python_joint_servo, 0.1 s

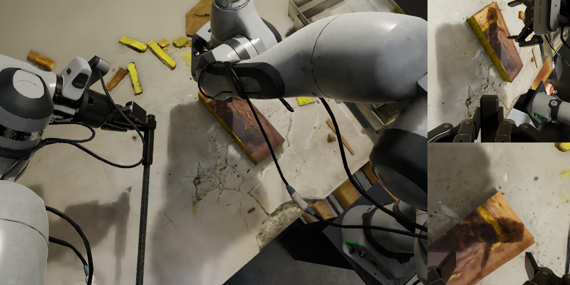R joints 36 21 -30 -123 16 139 -57, 561 -244 102, 0 0 -100, 79 -61 0, 90. L joints -3 29 -11 -92 -35 96 36, 539 17 240, -44 -56 -71, -43 -56 71, 25. Camera 233 58 943, 24 -19 -95, -61 -79 0
right.servo_j([0.633, 0.362, -0.532, -2.153, 0.271, 2.433, -0.998])
right.gripper.move(0.090)
left.servo_j([-0.057, 0.498, -0.185, -1.600, -0.607, 1.674, 0.620])
left.gripper.move(0.025)

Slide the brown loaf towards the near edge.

right.servo_j([0.623, 0.443, -0.489, -2.047, 0.301, 2.407, -0.971])
left.servo_j([-0.057, 0.495, -0.184, -1.606, -0.605, 1.676, 0.622])
left.gripper.move(0.000)
